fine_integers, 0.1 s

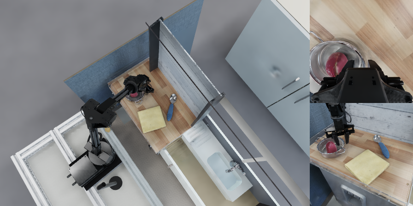R 308 107 35, 0 0 -100, 65 -76 0, 23. Camera 125 -196 1110, 17 21 -96, 77 -64 0
30782,10729,3464,-29436,-10925,-13,2259

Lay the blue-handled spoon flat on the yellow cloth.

30879,10339,4177,-29423,-10941,-25,2280
